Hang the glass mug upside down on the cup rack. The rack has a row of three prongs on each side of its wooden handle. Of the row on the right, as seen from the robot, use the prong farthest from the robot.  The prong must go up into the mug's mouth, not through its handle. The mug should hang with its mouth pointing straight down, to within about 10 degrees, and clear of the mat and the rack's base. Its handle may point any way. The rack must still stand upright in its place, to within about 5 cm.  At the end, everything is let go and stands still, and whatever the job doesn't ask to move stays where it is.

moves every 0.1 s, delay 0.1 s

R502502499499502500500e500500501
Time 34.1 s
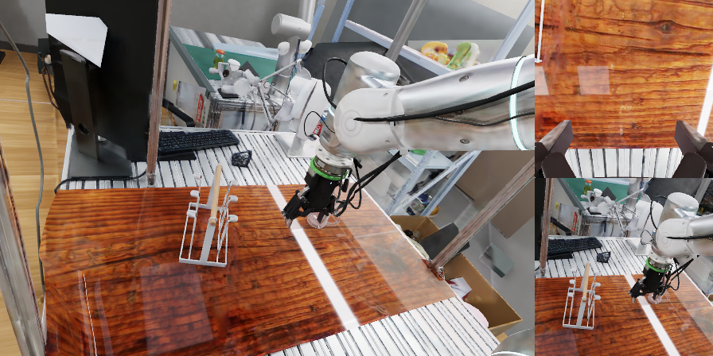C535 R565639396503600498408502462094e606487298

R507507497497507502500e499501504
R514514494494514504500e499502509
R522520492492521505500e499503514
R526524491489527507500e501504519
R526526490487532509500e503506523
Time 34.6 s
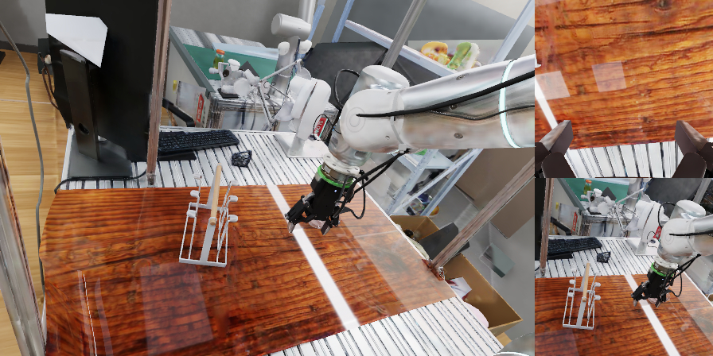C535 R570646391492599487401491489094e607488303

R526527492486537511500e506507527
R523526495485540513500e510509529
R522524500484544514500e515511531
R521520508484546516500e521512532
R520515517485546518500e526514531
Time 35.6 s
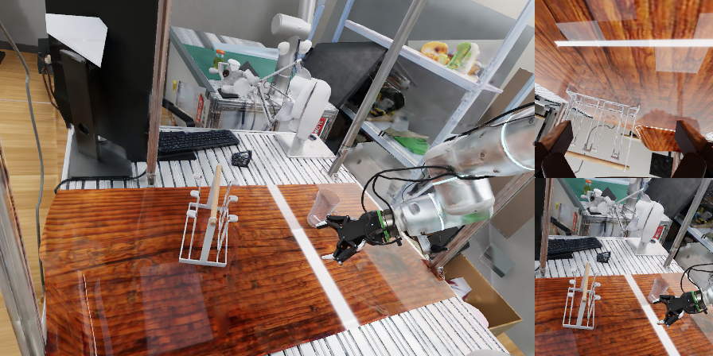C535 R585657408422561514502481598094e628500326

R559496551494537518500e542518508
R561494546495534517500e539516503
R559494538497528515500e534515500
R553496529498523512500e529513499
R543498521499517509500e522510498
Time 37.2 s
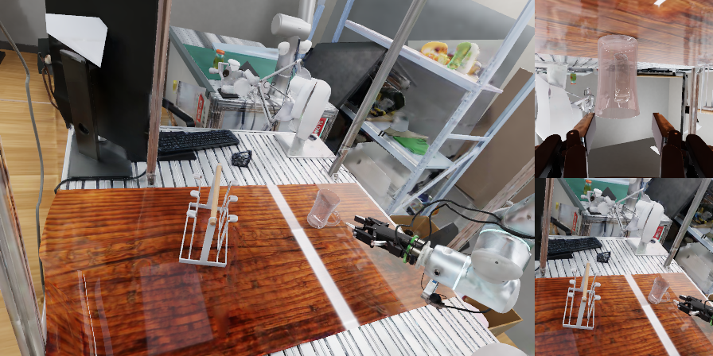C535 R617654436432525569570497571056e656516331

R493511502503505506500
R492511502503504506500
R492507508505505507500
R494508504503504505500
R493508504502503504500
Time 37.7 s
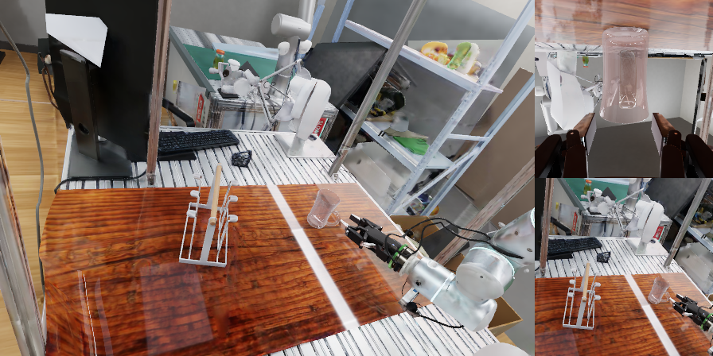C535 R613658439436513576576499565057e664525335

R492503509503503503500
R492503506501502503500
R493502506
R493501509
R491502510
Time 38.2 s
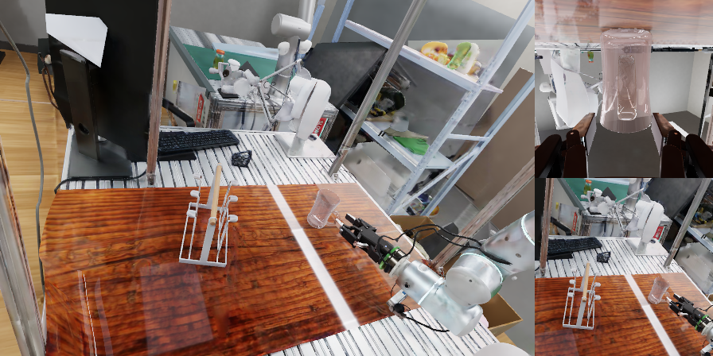C535 R611659442439509578579500562057e666529337

R489501509
R491501508
R492501508
R494501506
R495501505
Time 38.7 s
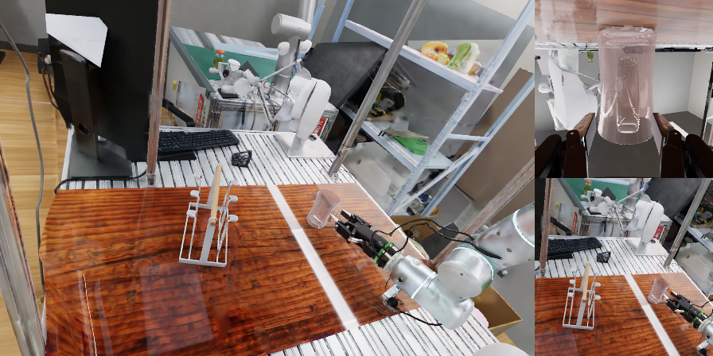C535 R608659446438509578578500562057e665530339

R497501503500500499460
R498501501500500499460
R498500500500500500460
R498500500500500500464
R498500500500500500477
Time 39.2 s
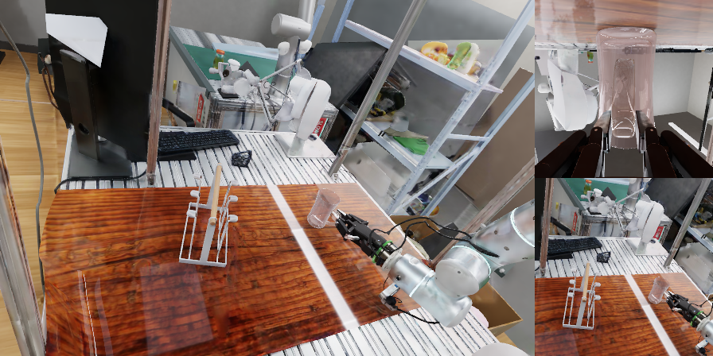C535 R607660447438509578579500562023e664530340

R498500500500500500477
R498500500500500500477
hold
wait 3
R500494500
R500488500
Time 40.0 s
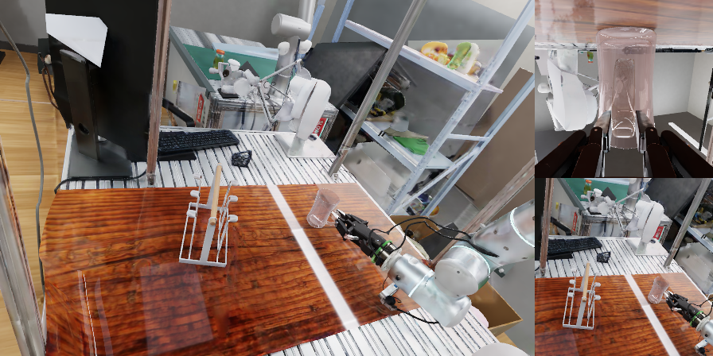C535 R607660447439509578579500562023e664529340

R500489500
R500488500504499495490
R500487500508499491490
R499483500511498487490
R498482500512498486490
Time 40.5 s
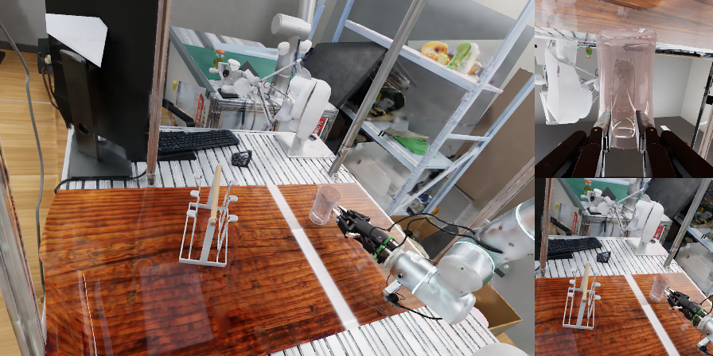C535 R606654447438509578577484562023e662525337

R497482499512498485490
R495483499512498485490
R496489500507499492490
R498494500
hold
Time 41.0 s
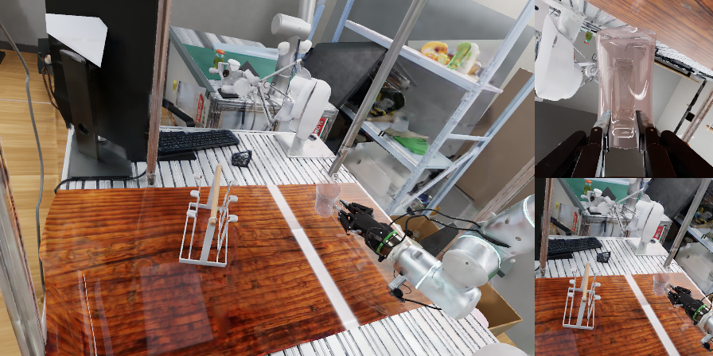C535 R605649446438509578570461560023e659521335

R501498501
R501498501
R501498501
R501498501
R501498501
R501498501
R501498501
R501498501
R501499501
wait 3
R500500501501500499490e499500500
R498499502502499498490e499500501
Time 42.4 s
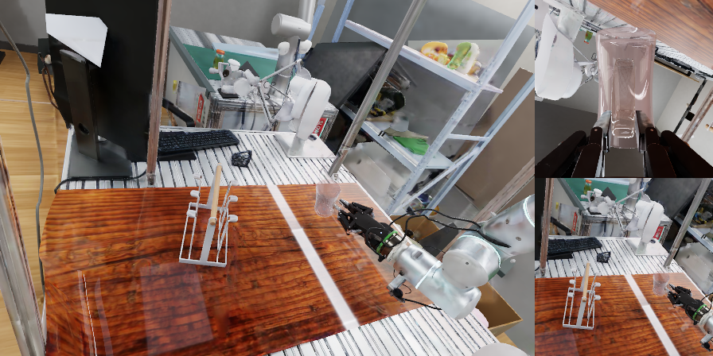C535 R605648446438508578570460560023e659521335

R494498502504497496490e498500503
R490496504507496493490e496501505
R487495505509495491490e495502506
R484494506512493489490e494502508
R481492507514492488490e493503510
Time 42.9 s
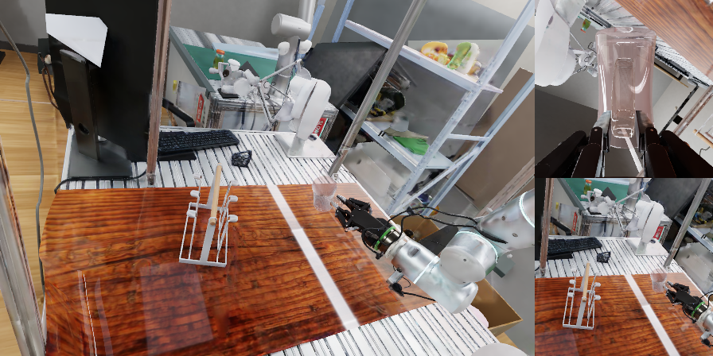C535 R600645448433506574559443557023e657521337

R478492508516491487490e492504511
R476491507517491486490e491504511
R474491507519490485490e490504512
R471489506522489484490e489504513
R469489507523489484490e488505514
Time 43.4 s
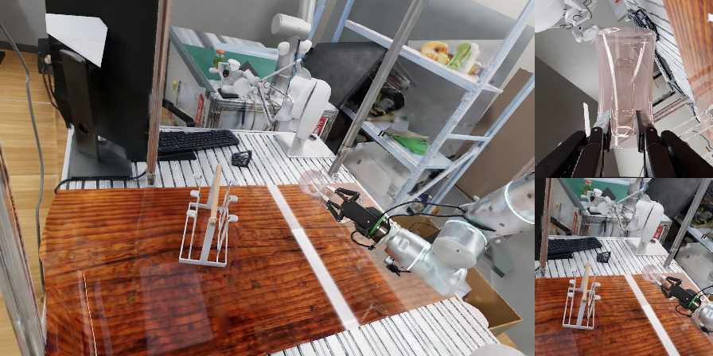C535 R587640451423502564530413539023e653523342

R467489505524489484490e487505514
R466489503526488485490e486505514
R464489502527488485490e485506515
R465491501528488486490e485506515
R464489499529488487490e484506514
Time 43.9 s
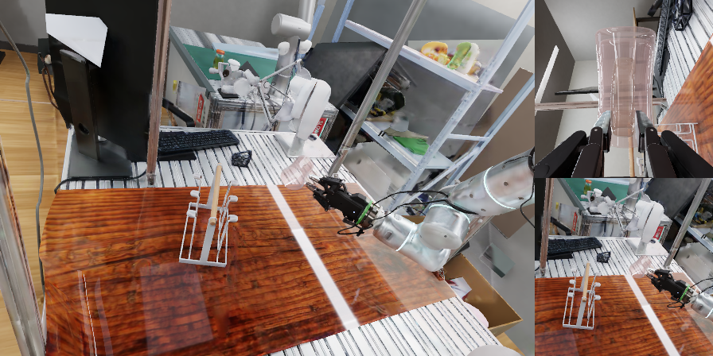C535 R570634451411498546499400494023e647525349

R464490498530488487490e484506514
R464491496530488488490e483505513
R464490495529488490490e483506513
R464492493529488491490e482506513
R466493491529489493490e482506512
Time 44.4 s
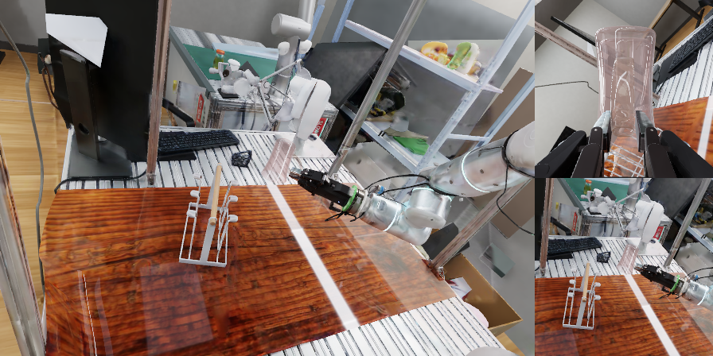C535 R553629448403496525487421440023e639527355

R468494490528489494490e483506512
R470496489527489495490e484506510
R471495490526490496490e484505510
R473496490524490497490e484504508
R475497489522491497490e485504508
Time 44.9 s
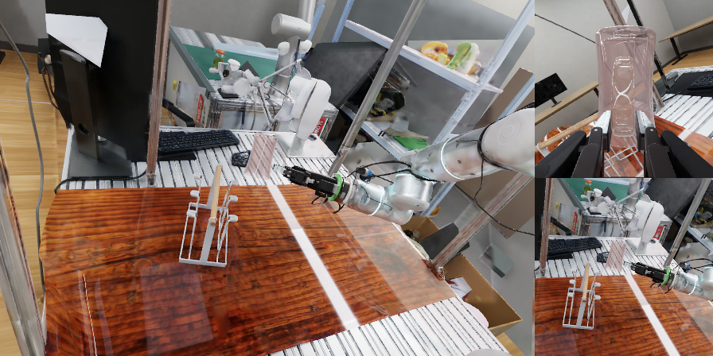C535 R538625441400496505496461408023e632530359

R478498490520492498490e486504507
R481498490518492499490e488504506
R484499491516493499490e489504506
R487500493513494500490e491503505
R490500494510495500490e492503504
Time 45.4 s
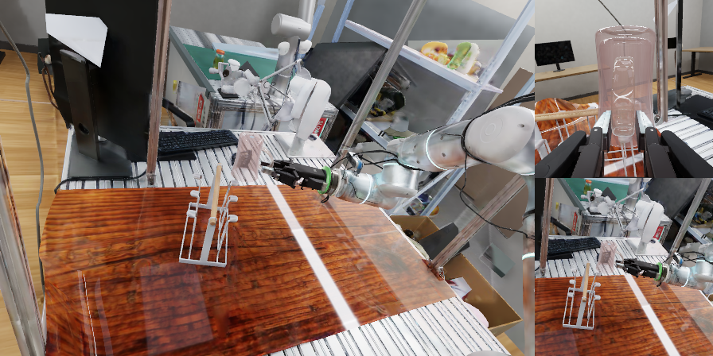C535 R530624436400498492508493401023e626531362

R492501496508497500490e494502503
R496501498504498499490e497500501
R498501499e498500500
hold
hold
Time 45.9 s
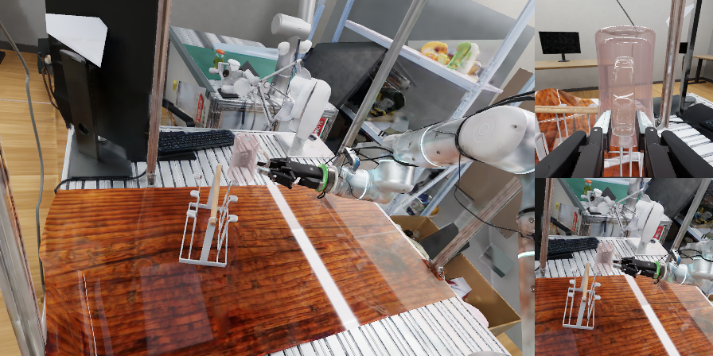C535 R528624435401499488512500401023e625532363

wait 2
R500507500
R500513500
R500517500
R500518500
R500518500
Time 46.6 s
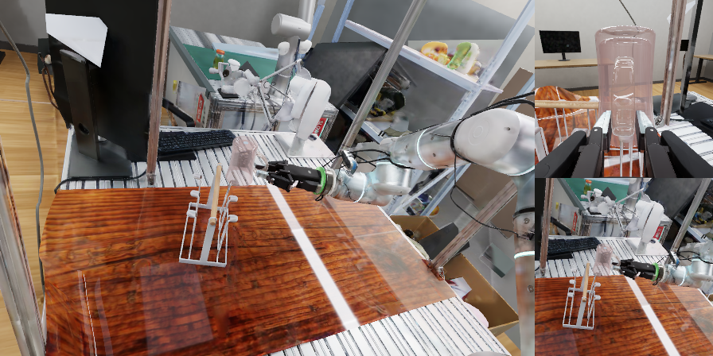C535 R527629435401499488512500401023e624535364

R500518501
R500518501
R500518500
R500512500
R500512500
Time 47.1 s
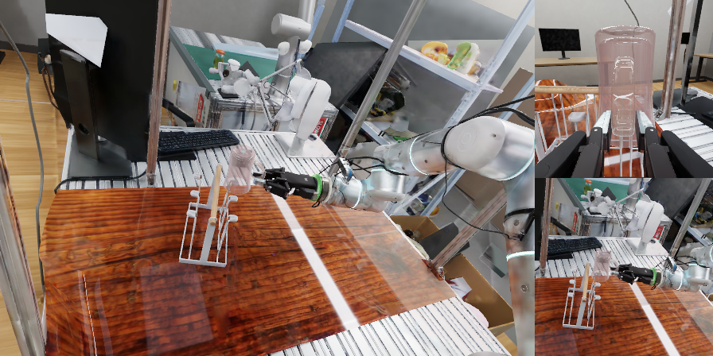C535 R527636435401499488512499401023e624539367

R500514501
R500517500
R500518500
R500518500
R500518500
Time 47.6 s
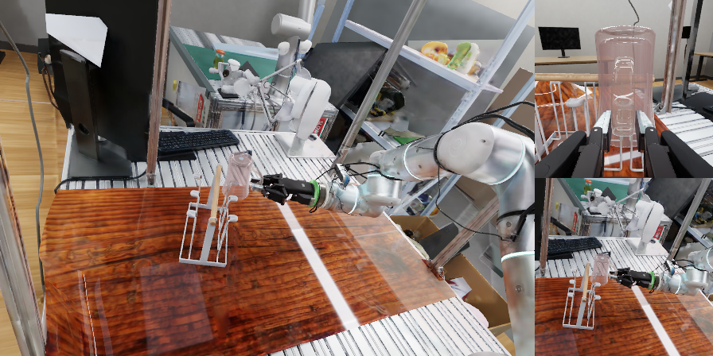C535 R527642435401499488512500401023e624544369

R500518500
R500518500
R500512500
R500511500
R500511501
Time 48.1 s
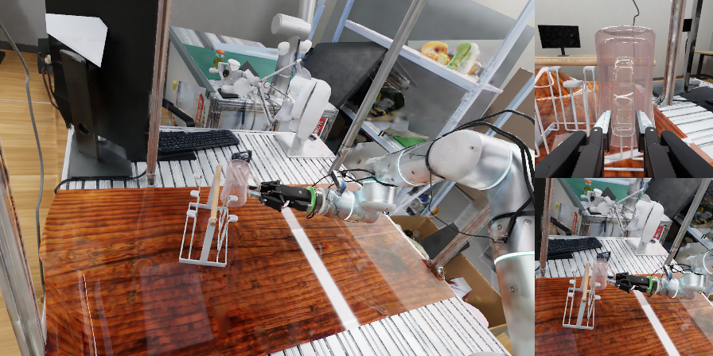C535 R527648435401499488512500401023e624549371

R500513501
R500513500
R500511500
R500510500
R499509500
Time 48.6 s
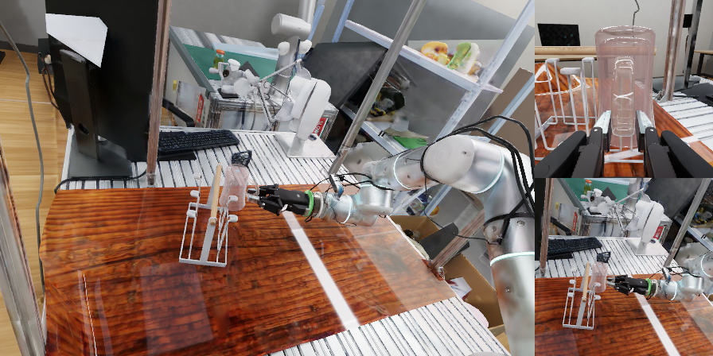C535 R527653435401499488512500401023e624552373

R500509500
R500508500
R500507500
R500507500
R500506500
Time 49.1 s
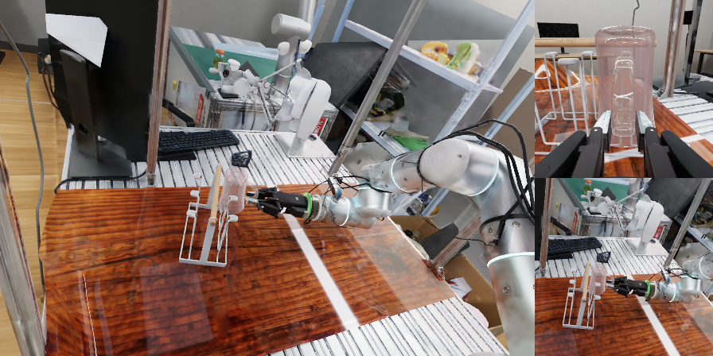C535 R527656435401499488512500401023e623554374

R500506500
R500505499
R499505500
R499505500
R500505500
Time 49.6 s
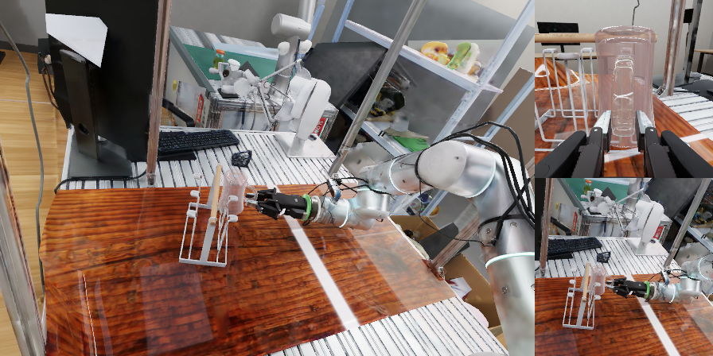C535 R527658435401499488512500401023e623556374

R500505500
R500505500
R500505500
R500505499
R500504499
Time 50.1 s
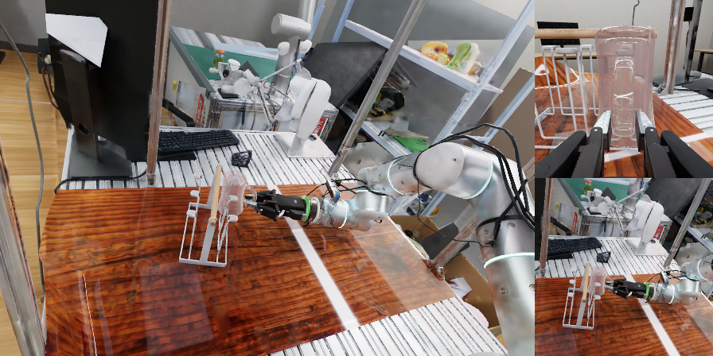C535 R527659435401499488512500401023e623557374

R500504500
R500504500
R500503500
R500503500
R500502500
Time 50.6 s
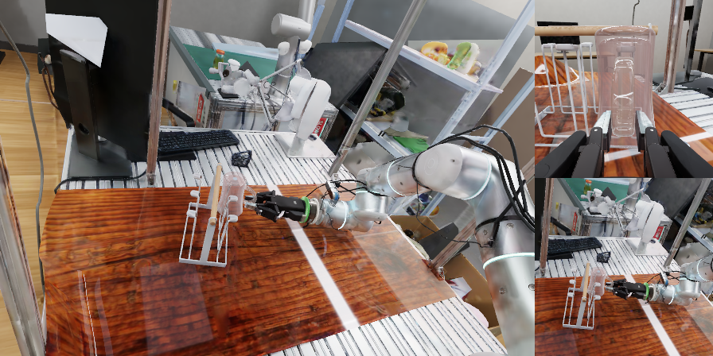C535 R527660435401499488512500401023e623558375

hold
hold
hold
R500501500500500500533
R500501500500500500533
R500501500500500500533
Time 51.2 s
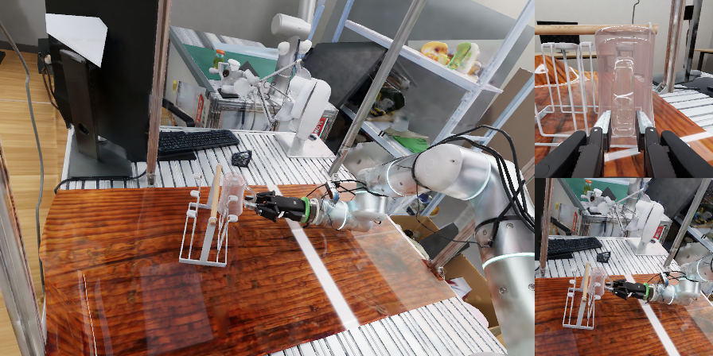C535 R527660436401499488512500401034e623558375

R500501499500500500522
R500501498500500500508
hold
hold
hold
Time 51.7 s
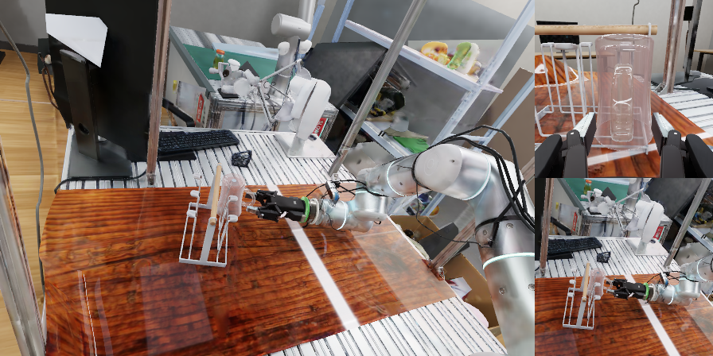C535 R527660435401499488512500401056e624558375

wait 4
R506500501
R512500502
R517501503
R520502504
R514503503
R512499503
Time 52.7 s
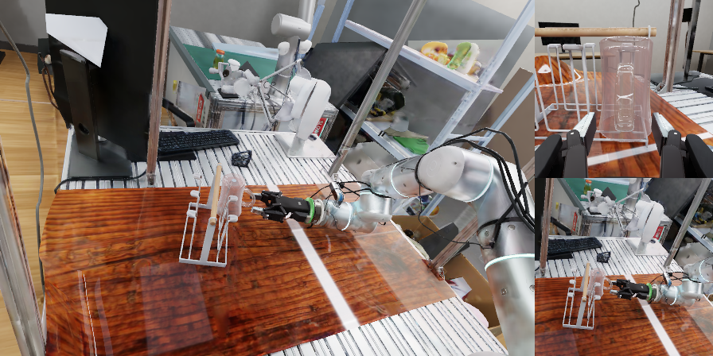C535 R532660436401499488512500401056e626558374

R511496501
R513495502
R513495503
R512496503
R511496503
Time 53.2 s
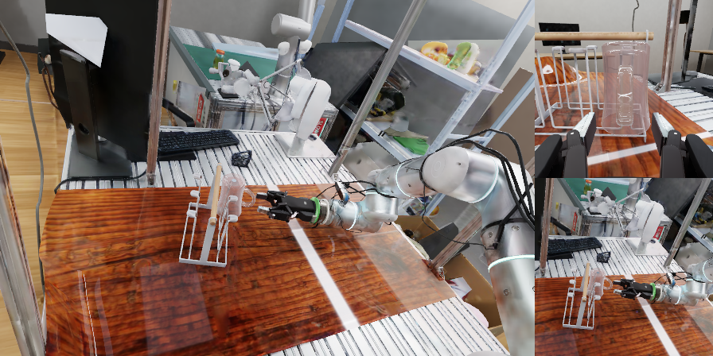C535 R536658436401499488512500401056e628558374

R510497502
R510493502
R511490502
R512487503
R512488502
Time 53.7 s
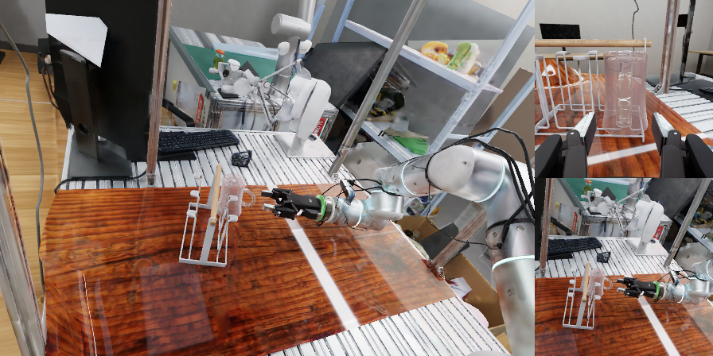C535 R540654437401499488512500401056e629556373

R511490501
R507495501
R504499501
R502501500
R502501500
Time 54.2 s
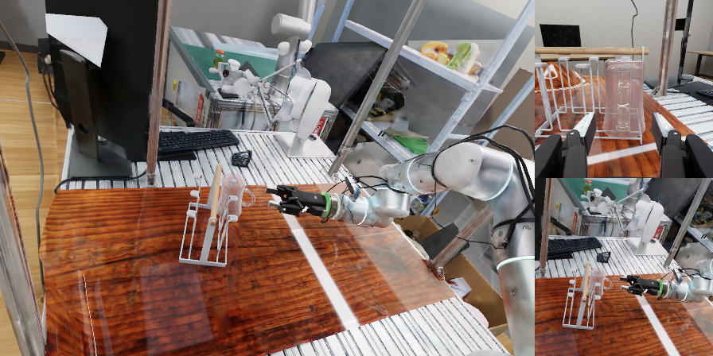C535 R542651437401499488512500401056e631554372

R502501500
R502501500
hold
hold
hold
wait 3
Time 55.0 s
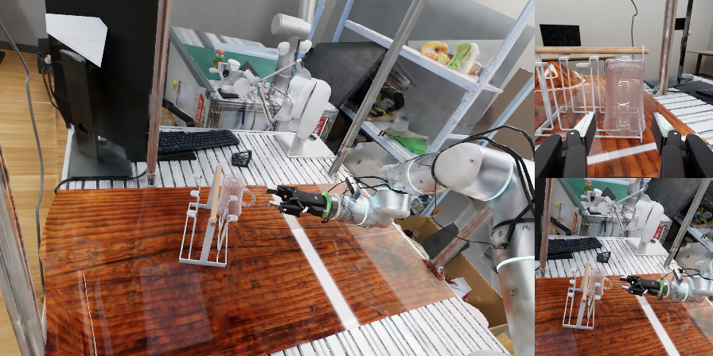C535 R543652437401499488512500401056e631554372

hold
hold
hold
hold
hold
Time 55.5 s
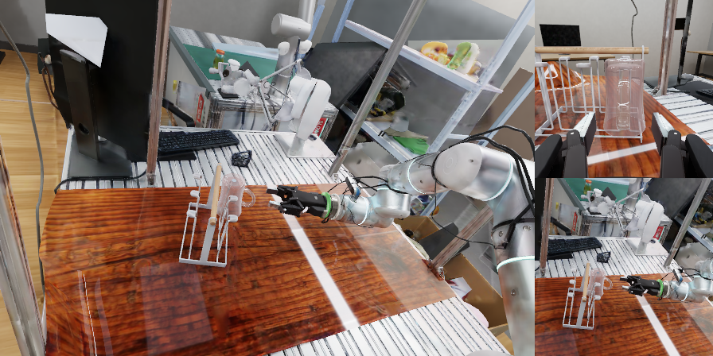C535 R543652437401499488512500401056e631554372

hold
hold
hold
hold
hold
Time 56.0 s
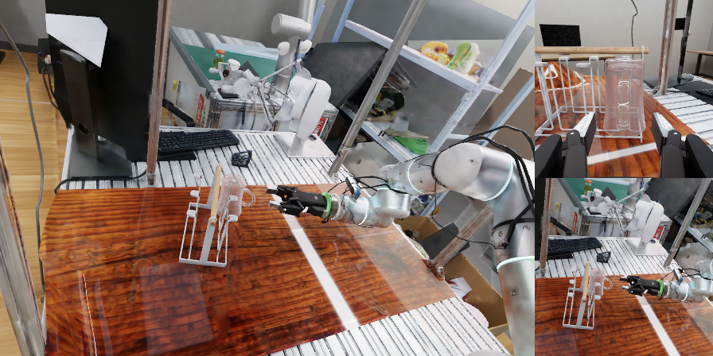C535 R543652437401499488512500401056e631554372

done
